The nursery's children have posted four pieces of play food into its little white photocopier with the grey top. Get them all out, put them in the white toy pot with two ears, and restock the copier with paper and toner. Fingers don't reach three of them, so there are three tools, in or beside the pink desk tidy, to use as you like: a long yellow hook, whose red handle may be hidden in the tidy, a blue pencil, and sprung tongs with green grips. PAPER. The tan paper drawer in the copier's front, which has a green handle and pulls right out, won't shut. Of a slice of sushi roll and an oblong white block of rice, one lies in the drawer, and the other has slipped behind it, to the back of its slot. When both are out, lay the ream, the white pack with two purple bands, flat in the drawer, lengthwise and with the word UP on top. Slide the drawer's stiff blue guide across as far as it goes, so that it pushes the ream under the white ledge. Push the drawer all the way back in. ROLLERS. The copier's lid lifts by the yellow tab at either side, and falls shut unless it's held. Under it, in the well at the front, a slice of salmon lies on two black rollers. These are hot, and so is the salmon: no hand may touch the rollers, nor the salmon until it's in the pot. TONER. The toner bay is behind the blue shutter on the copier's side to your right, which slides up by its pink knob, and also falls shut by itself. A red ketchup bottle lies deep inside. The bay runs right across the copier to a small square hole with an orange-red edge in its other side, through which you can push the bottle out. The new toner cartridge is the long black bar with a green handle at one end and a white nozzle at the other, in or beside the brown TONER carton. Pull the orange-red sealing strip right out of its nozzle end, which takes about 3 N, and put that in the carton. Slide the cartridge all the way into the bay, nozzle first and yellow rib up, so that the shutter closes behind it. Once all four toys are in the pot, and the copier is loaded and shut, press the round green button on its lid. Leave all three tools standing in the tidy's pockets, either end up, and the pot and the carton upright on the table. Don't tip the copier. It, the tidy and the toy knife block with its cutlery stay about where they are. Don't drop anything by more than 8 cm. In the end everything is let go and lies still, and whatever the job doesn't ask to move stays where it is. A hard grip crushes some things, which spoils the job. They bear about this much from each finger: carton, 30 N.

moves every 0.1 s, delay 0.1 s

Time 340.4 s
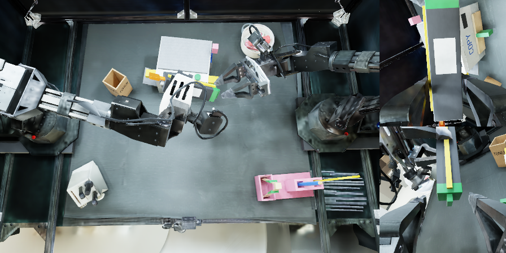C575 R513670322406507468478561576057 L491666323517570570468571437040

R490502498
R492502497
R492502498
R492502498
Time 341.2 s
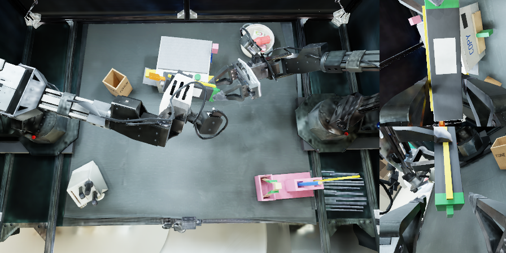C575 R508671321405507468479561576057 L491666323517569570468571437040

R495502498
R495502498
R497501500
R498501500
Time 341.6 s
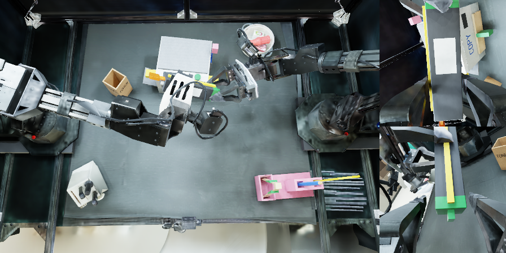C575 R506671320405507468479561576057 L491666324516569570468571437040

hold
hold
hold
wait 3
R501501499500500500460
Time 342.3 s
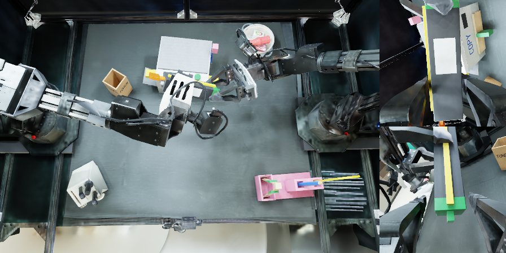C575 R506671320405507468479561576057 L491666324516569570468571437040

R501501500500500500460
R500500499500499500460
R500500499500499500464
R501501499500500500464
